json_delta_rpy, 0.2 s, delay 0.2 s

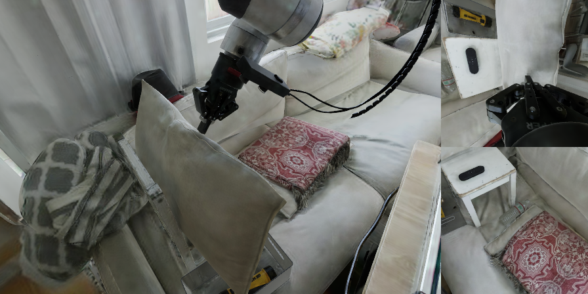R 576 244 575, 16 59 -79, 22 76 61, 0. Camera 253 535 925, 49 -52 -69, -77 -64 -6

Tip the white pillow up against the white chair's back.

{"arm": {"position": {"x": 3.9, "y": 12.5, "z": 2.5}, "rotation": {"roll": -1.7, "pitch": 0.4, "yaw": 0.2}}}
